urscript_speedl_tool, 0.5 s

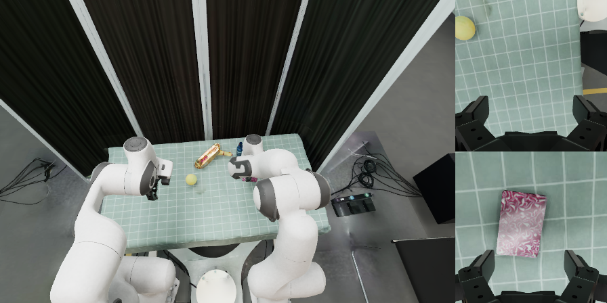R 129 1198 617, -1 100 0, 2 0 -100, 70. L -277 949 419, -2 100 0, -5 0 -100, 85. Camera 1265, 2 84 54, 100 -2 0

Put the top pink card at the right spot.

speedl(in_tool([0.002, -0.004, 0.015, 0.00, 0.01, 0.04]), a=5) # right
rq_move(45) # right
speedl(in_tool([0.000, 0.000, 0.000, 0.00, 0.00, 0.00]), a=5) # left
rq_move(0) # left
